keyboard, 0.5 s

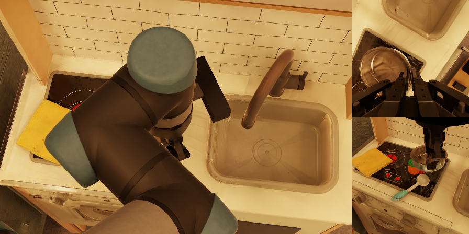R -14 740 271, 0 100 5, 39 4 -92, 6. Camera 909, 0 92 38, 100 0 0

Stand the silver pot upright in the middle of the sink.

> d123 f33 s27 k2 q9 j1 x6
